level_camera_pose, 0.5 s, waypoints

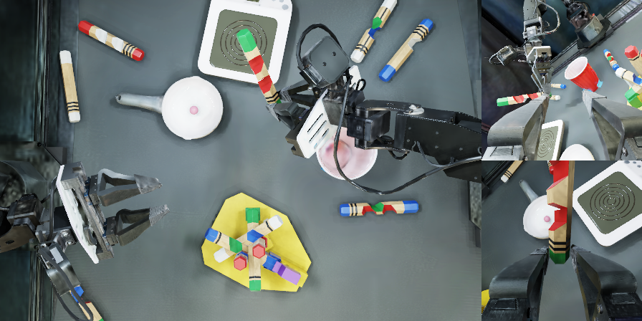R 18 698 140, -74 61 30, 59 34 73, 21. L -149 620 -9, 98 7 17, 8 66 -75, 35. Camera 863, -5 100 7, 100 6 0
R504675285426561530559534573021 L463655248598507517508566425035

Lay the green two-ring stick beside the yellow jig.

R505666269405531494522578558000 L467656251590505544515590460036
